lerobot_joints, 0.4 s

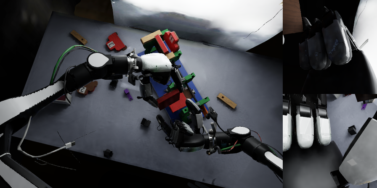R joints -48 -60 62 -72 70 -144, 333 -27 220, 73 66 -19, 68 -73 8, 87, tips 39 129 73, 44 13 81, 26 78 11, 41 75 -2, 54 74 -18. L joints 11 -57 65 83 -31 -58, 369 12 247, -71 -68 -18, 69 -72 5, 74, tips 35 -120 79, 37 -19 82, 23 -72 15, 36 -75 1, 52 -72 -12. Camera 174 47 985, 24 6 -97, 25 -97 0
{"right_j1.pos": -47.6, "right_j2.pos": -60.0, "right_j3.pos": 61.6, "right_j4.pos": -71.8, "right_j5.pos": 70.0, "right_j6.pos": -143.9, "right_grip.pos": 92, "right_thumb_x.pos": 39.2, "right_thumb_y.pos": 128.7, "right_thumb_z.pos": 73.2, "right_index_x.pos": 43.8, "right_index_y.pos": 13.1, "right_index_z.pos": 80.7, "right_middle_x.pos": 25.6, "right_middle_y.pos": 77.5, "right_middle_z.pos": 10.6, "right_ring_x.pos": 41.0, "right_ring_y.pos": 74.8, "right_ring_z.pos": -2.4, "right_little_x.pos": 54.0, "right_little_y.pos": 73.6, "right_little_z.pos": -18.2, "left_j1.pos": 11.5, "left_j2.pos": -57.5, "left_j3.pos": 65.3, "left_j4.pos": 82.6, "left_j5.pos": -30.7, "left_j6.pos": -57.9, "left_grip.pos": 79, "left_thumb_x.pos": 35.4, "left_thumb_y.pos": -119.9, "left_thumb_z.pos": 78.6, "left_index_x.pos": 37.3, "left_index_y.pos": -19.4, "left_index_z.pos": 82.2, "left_middle_x.pos": 23.4, "left_middle_y.pos": -72.4, "left_middle_z.pos": 14.5, "left_ring_x.pos": 36.4, "left_ring_y.pos": -74.7, "left_ring_z.pos": 0.7, "left_little_x.pos": 52.5, "left_little_y.pos": -72.3, "left_little_z.pos": -11.8}

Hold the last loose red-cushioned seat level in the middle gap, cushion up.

{"right_j1.pos": -47.9, "right_j2.pos": -61.7, "right_j3.pos": 61.8, "right_j4.pos": -70.2, "right_j5.pos": 69.5, "right_j6.pos": -146.8, "right_grip.pos": 98, "right_thumb_x.pos": 39.4, "right_thumb_y.pos": 127.8, "right_thumb_z.pos": 73.3, "right_index_x.pos": 43.9, "right_index_y.pos": 13.2, "right_index_z.pos": 80.7, "right_middle_x.pos": 25.6, "right_middle_y.pos": 77.5, "right_middle_z.pos": 10.5, "right_ring_x.pos": 41.0, "right_ring_y.pos": 74.8, "right_ring_z.pos": -2.4, "right_little_x.pos": 54.0, "right_little_y.pos": 73.6, "right_little_z.pos": -18.2, "left_j1.pos": 11.2, "left_j2.pos": -57.4, "left_j3.pos": 65.2, "left_j4.pos": 82.3, "left_j5.pos": -30.9, "left_j6.pos": -57.6, "left_grip.pos": 33, "left_thumb_x.pos": 35.4, "left_thumb_y.pos": -119.9, "left_thumb_z.pos": 78.6, "left_index_x.pos": 37.3, "left_index_y.pos": -19.4, "left_index_z.pos": 82.2, "left_middle_x.pos": 23.4, "left_middle_y.pos": -72.4, "left_middle_z.pos": 14.5, "left_ring_x.pos": 36.4, "left_ring_y.pos": -74.7, "left_ring_z.pos": 0.7, "left_little_x.pos": 52.5, "left_little_y.pos": -72.3, "left_little_z.pos": -11.8}
